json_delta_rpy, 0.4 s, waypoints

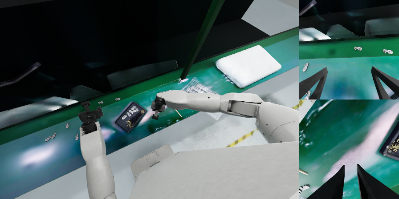R 438 -172 70, 0 2 -100, 66 75 1, 25. L 600 273 170, 80 7 -60, -1 -99 -14, 89. Base. Head -25 62. Camera 183 33 875, 41 -21 -89, -43 -90 2

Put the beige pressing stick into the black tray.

{"right": {"position": {"x": -37.2, "y": -81.1, "z": -4.5}, "rotation": {"roll": -0.6, "pitch": -0.3, "yaw": 24.2}, "grip": 0.28}, "left": {"position": {"x": 0.1, "y": 0.0, "z": 0.0}}, "head": {"pan": 0.0, "tilt": -0.1}}
